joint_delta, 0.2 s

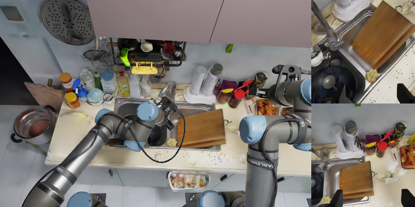R joints -89 -63 -78 -96 86 8, 348 -454 629, 55 -8 -83, -15 -99 0, 82. L joints -120 -80 -108 -55 83 16, 371 -99 348, 32 -35 -88, -73 -68 0, 74. Camera -117 6 1314, 52 -4 -85, -1 -100 4

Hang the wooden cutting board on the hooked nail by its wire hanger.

R334439543494582366501 L447406560530486529499
